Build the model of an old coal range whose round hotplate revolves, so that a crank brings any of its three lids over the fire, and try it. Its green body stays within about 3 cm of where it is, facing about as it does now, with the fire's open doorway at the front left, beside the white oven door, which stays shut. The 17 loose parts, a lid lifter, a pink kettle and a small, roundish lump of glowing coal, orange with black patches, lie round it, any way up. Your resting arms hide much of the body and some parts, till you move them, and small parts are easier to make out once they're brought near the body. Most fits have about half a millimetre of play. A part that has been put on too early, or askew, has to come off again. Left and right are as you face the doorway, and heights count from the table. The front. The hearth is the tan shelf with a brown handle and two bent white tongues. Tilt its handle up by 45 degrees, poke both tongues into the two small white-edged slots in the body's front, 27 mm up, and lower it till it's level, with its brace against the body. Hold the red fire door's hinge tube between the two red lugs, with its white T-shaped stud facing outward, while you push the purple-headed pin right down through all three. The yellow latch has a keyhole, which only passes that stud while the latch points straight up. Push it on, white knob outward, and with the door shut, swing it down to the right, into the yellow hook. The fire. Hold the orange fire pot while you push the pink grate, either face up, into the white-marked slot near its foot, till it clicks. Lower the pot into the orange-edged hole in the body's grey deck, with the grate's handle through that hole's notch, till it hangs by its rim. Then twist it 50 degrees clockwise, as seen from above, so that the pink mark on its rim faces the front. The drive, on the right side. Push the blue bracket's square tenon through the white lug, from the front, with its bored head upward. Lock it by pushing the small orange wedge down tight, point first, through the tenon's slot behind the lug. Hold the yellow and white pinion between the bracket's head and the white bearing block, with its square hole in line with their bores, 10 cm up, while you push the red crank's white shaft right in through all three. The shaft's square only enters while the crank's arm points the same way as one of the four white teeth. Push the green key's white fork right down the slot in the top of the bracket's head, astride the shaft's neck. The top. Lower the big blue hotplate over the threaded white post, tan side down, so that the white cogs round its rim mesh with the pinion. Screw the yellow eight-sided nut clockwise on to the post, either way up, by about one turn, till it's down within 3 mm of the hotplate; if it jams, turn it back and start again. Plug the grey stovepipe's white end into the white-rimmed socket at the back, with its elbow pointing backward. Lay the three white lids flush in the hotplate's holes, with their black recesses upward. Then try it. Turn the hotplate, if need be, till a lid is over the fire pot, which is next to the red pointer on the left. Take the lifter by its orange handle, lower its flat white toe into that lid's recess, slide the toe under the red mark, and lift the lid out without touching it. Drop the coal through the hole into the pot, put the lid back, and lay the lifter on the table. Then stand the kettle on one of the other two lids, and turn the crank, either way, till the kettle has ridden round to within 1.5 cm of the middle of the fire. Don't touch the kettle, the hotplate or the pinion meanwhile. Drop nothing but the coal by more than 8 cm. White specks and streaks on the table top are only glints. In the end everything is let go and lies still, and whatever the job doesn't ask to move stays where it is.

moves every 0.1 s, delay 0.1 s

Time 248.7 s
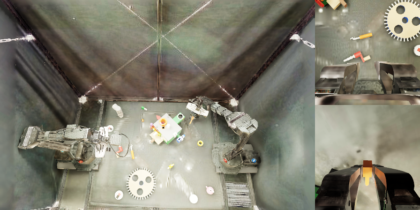C563 R564800376491599493409495542013 L436745310529596499503500600025

R496481495531473499490
R496482495530472501490
R495483494529471502490
R494484492529471503490
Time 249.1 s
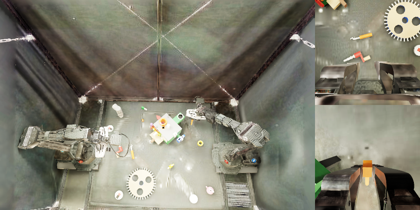C563 R562794374488596525401486506013 L436745310529596499503500600025

R492484490528470503490
R491485489527469504490
R491486488526469505490
R490486485525468506490
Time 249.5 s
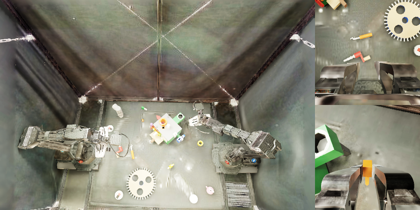C563 R560789370470583548407487465013 L436745310529596499503500600025

R489486483524467506490
R488486481523467507490
R488487480521467508490
R488491477516466508490
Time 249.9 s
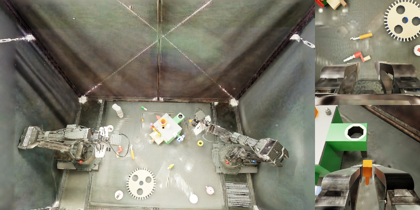C563 R555784363443564552431497428013 L436745310529596499503500600025

R488496473513465507490
R486494473509464509490
R484492474507463510490
R485493475502462510490
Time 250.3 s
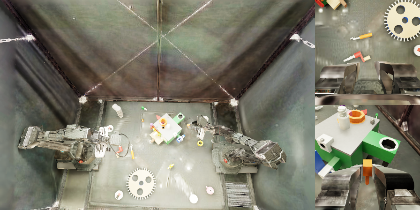C563 R550781353418549531468507405013 L436745310529596499503500600025

R486493477498461510490
R488496480495462509490
R489498482493462508490
R490501484492462508490
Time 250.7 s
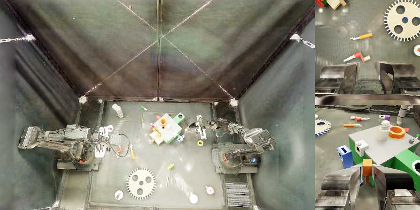C563 R545779344409539487515504401013 L436745310529596499503500600025

R491503485492461508490
R493503486494465506490
R494501487495469505490
R497501493497482503490
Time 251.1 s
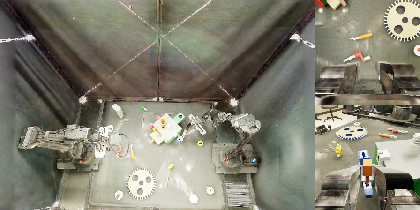C563 R543780338421529446557500418013 L436745310529596499503500600025

R498500498498492502490
R499499502
R499499502
hold
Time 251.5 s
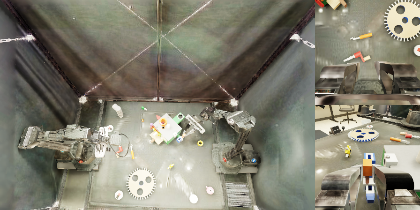C563 R542780337427526436566500425013 L436745310529596499503500600025

R499499502
R499499502
hold
hold
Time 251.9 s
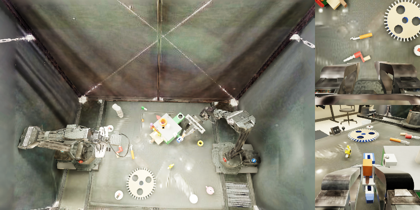C563 R542780337427526436566500425013 L436745310529596499503500600025

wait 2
R499502502
R499503503
R499503503
R500502503
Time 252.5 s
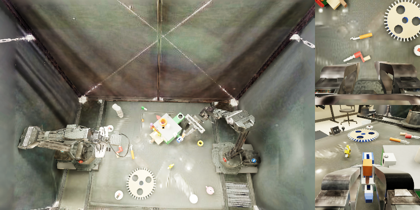C563 R542780338428526436566499425013 L436745310529596499503500600025

R500502502
R501502501
R501502501500500501490
R501503500
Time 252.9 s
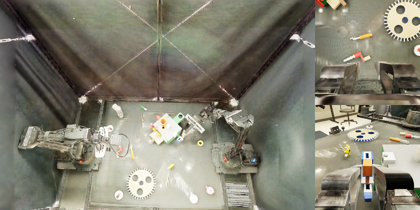C563 R542781338428525436566499425013 L436745310529596499503500600025

R501503500
R501503500
R501503500
R502504500
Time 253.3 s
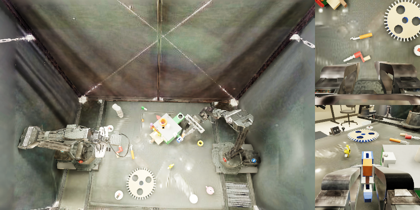C563 R542781338427524436566500425013 L436745310529596499503500600025

R502504500
R502505500
R502505500
R502506500
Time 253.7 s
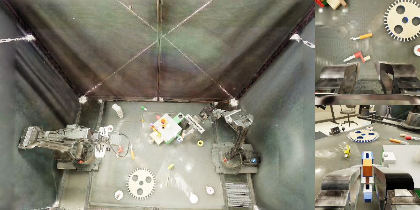C563 R542781338427524435566500425013 L436745310529596499503500600025

R502506500
R502507500
R502507500
R502508500
R502509500
R501509499
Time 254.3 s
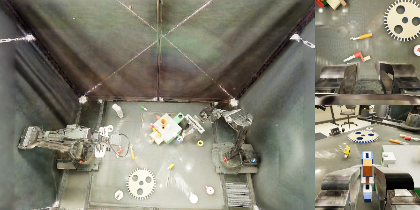C563 R542781338427523435566500425013 L436745310529596499503500600025

R501511500
R502513500
R502515499501500497490
R502517499501500497490
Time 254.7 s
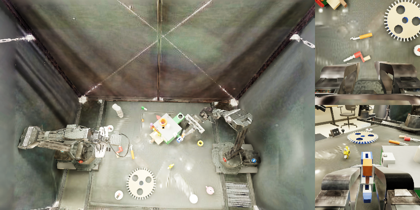C563 R542781338427521436566500425013 L436745310529596499503500600025

R501516500502500497490
R501517500503500496490
R501516500503500496490
R501517499503500496490
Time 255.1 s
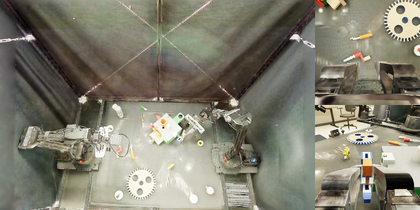C563 R542781338426520436566501425013 L436745310529596499503500600025

R501516499503500496490
R501516499503500496490
R501516499503500496490
R501517499503500496490
R501516499503500496490
R501516499503500496490
R501516499502500496490
R501516499502500496490
R501516500503500496490
R501517499503500495490
R502516499502500496490
R502516499502500496490
R501516499503500496490
R502508498503501496490
R503498495502501496490
R503501495502501495490
R505503495500500496490
R504504494
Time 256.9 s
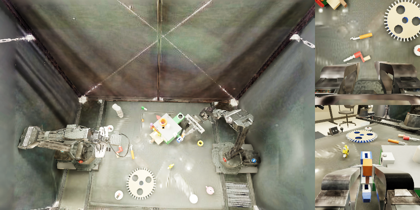C563 R541781338426523437565502424013 L436745310529596499503500600025

R504504493
R502506494
R500507495
R499507497
R498508497
R499508499
R500508500
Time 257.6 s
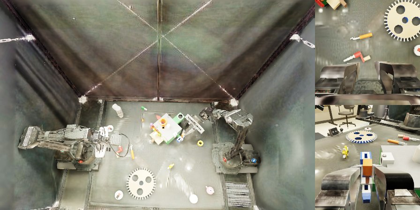C563 R541781338426522437565501424013 L436745310529596499503500600025

R504509499
R506509497
R505508496
R503508495
R503508496
R504508496
R504508496
R504508496
R503508496
R503508496
R504508496
R503508496
R504508496
R504508496
R504508496
R504508496
R503508496
R503503497502500498490
R503498498503500498490
R504498497502500498490
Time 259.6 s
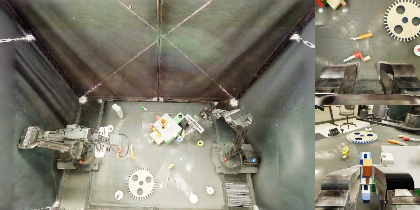C563 R541781338426523436566501425013 L436745310529596499503500600025

R504497496500500498490
R504497497
R503497497
R503498498
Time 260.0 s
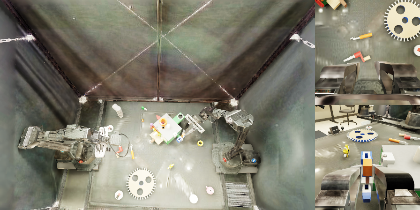C563 R541781338427524436566501425014 L436745310529596499503500600025

R503498498
R503498497
R503498497
R502498498
R501499499
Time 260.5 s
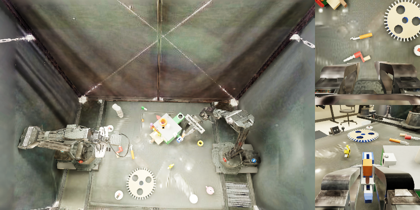C563 R542780337427525436566501425014 L436745310529596499503500600025

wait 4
R500501500
R500503500499500499490
R500504500
R500505501
R499505501
R500506500
R500506500
R500506500
R500506500
R499507500
R499507500
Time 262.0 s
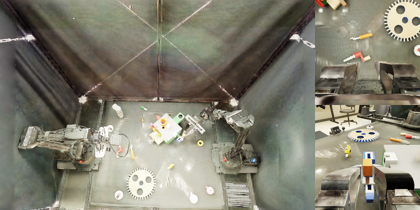C563 R542781337427525436566499425014 L436745310529596499503500600025

R499506500
R500507500
R500508500
R500510500
R500512500
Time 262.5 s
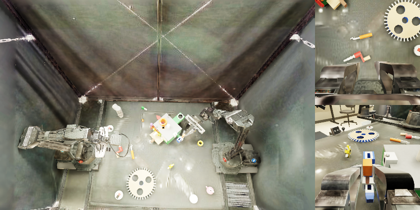C563 R542781337427524436566499425014 L436745310529596499503500600025

R500514500
R500515500
R499515500
R499515501
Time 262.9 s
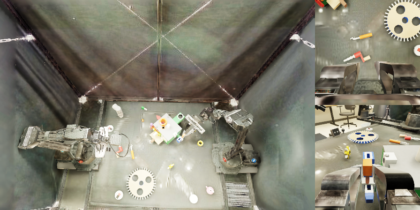C563 R542781337426522436566500425014 L436745310529596499503500600025

R500515501
R500515500502500498490
R500515500502500498490
R499514500502500498490
R500515500502500497490
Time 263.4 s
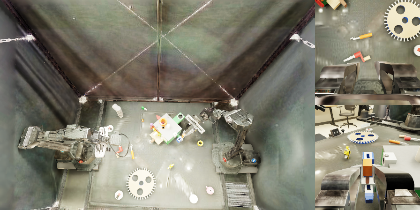C563 R542781337426522436566500424014 L436745310529596499503500600025

R500515500502500497490
R500515500502500497490
R500515500502500497490
R500515500502500497490
R500515500502500497490
R500515500502500497490
R500515500502500497490
R500515500502500497490
R500506502503500498490
R500497503504500498490
R501500500503500497490
R503503497500500498490
R502504496
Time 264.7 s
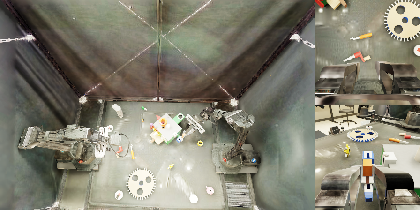C563 R542781337427525437566500424013 L436745310529596499503500600025

R500503496
R498504497
R496505499
R495506500
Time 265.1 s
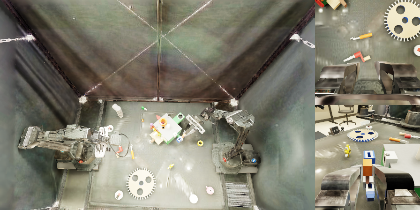C563 R543781337426524437565499424014 L436745310529596499503500600025

R494506501
R494506502
R495507504
R498506501
R501504498
R502502497
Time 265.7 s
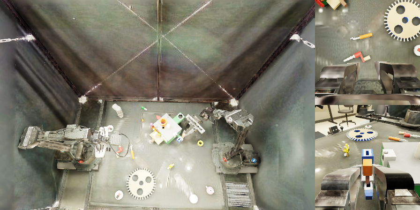C563 R542782338426525437565499424014 L436745310529596499503500600025

R503501496501499500490
R501502495
R499502495
R496504497
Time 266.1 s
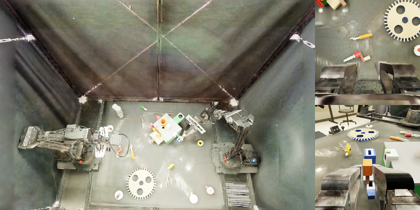C563 R543782337427525437565499424014 L436745310529596499503500600025

R494505499
R495504500
R497503500
R497504499
R496503499
R496503499
R497504499
R496503499
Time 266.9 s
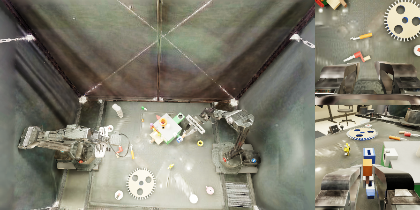C563 R543783337426525437564499424014 L436745310529596499503500600025

R497503499
R497503499
R497503499
R497502499
R498502499
R498502499
R498502499
R498502499
R498502499
R498502499
R498499498
R497495498502500501490
R497493498
R496491499
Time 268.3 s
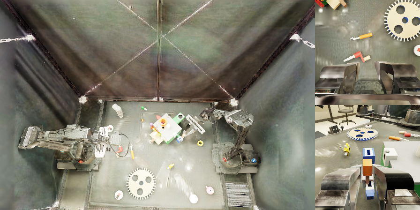C563 R543783338426525437565499424014 L436745310529596499503500600025

R497493498
R497494498
R498495499
R498495498
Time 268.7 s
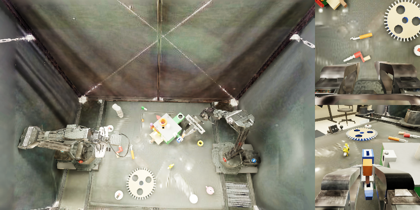C563 R542782338426525438565501424014 L436745310529596499503500600025

R498495499
R498495498
R498496499
R499498499
hold
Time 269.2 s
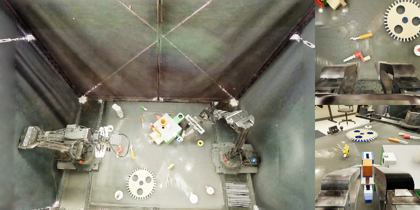C563 R541781337426525437565501424014 L436745310529596499503500600025

R502500504
R502500504
R502500503
R502500502
hold
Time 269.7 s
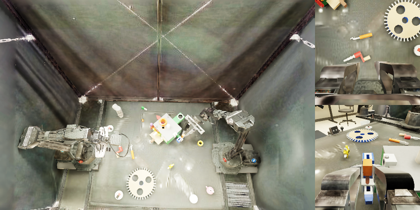C563 R541781337426525437565501424014 L436745310529596499503500600025

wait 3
R500502501499500499490
R500503502
R500503503
R500503503498500500490
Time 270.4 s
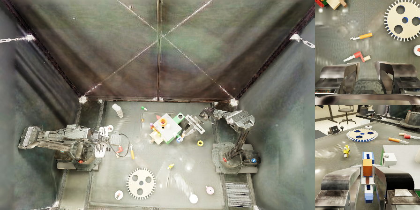C563 R542781337426525437565501424014 L436745310529596499503500600025

R500504503
R500505502
R500505500
R501505499498500499490
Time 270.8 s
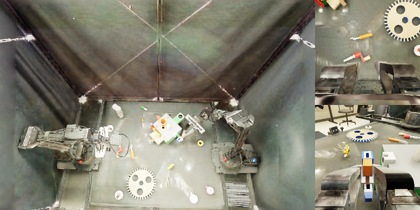C563 R542781338426525437565500424014 L436745310529596499503500600025

R501505499
R500506499
R500506499
R500506499
R500506499
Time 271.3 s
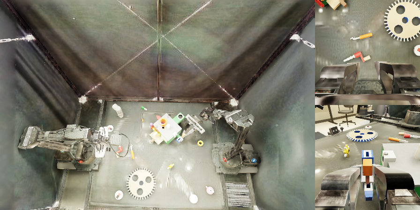C563 R542782338426524437565499424014 L436745310529596499503500600025

R500507499
R500508499
R500509499
R500510499
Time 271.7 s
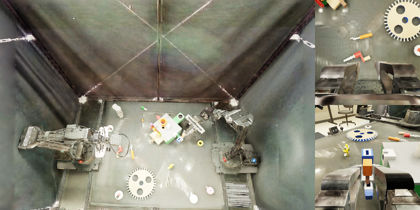C563 R542782338426524437564499424014 L436745310529596499503500600025

R500511498
R499509498500499500490
R499506498
R499504499
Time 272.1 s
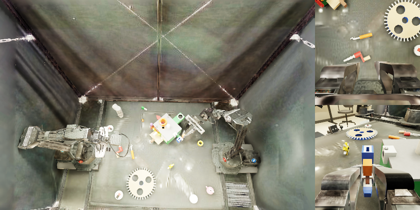C563 R542784338426524437565499424014 L436745310529596499503500600025

R499504499
R499504498
R499504499
R499503499
R499503498
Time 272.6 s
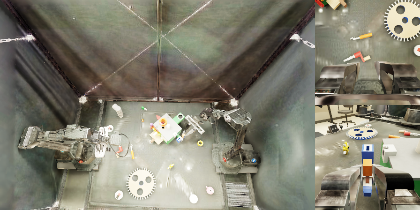C563 R542785338426524437564499424014 L436745310529596499503500600025

R499501498
hold
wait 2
R501506498
R501511496
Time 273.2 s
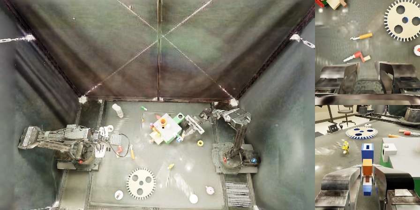C563 R542786338426524437565499424014 L436745310529596499503500600025

R501513497
R502512498
R502510498
R502508499
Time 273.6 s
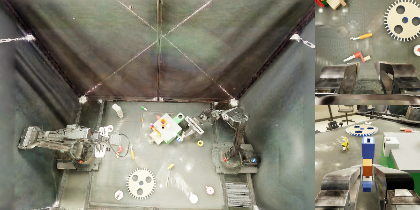C563 R542789338426524437565500424014 L436745310529596499503500600025

R501506499500501499490
R501504500
R502504499
R502503499
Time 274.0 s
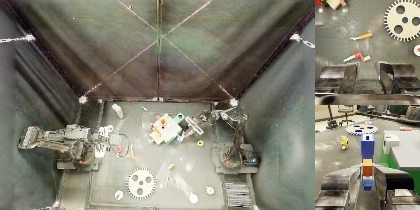C563 R542790338426524437565500424014 L436745310529596499503500600025

R502503499
R502503499
R502503500
R502502500
R502502500
R502502500
R502502500
R501502500
R501502500
R501502500
R501502500
R501502500
R501502500
R501501500
hold
R501500500499500500514
R501500500499500500514
R501500500500500500511
R500497500
R500497500
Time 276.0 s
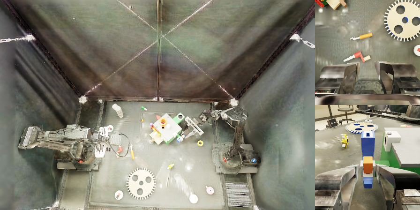C563 R542791338426525437565500424026 L436745310529596499503500600025

R500497500
R500497500
R500497501
R500498501
R500498501
hold
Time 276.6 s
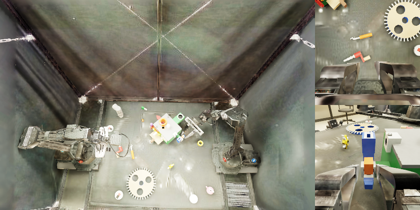C563 R542791338426524437565500424026 L436745310529596499503500600025

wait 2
R502497504
R504496508501500500500
R511494513
R516493518
R519494520
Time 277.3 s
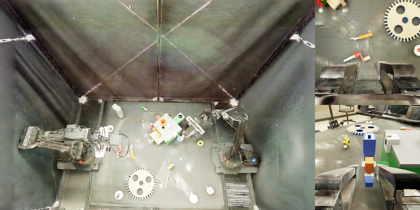C563 R545790339426524437565500424026 L436745310529596499503500600025

R520496518500501499500
R513497512
R505499507
R500499504
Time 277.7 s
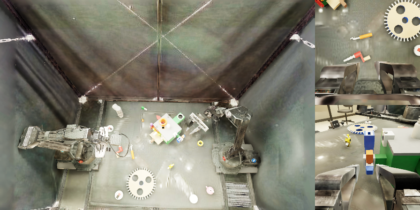C563 R551788344426524438564500423026 L436745310529596499503500600025

R499500503
R499500503
R499500503
R499500502
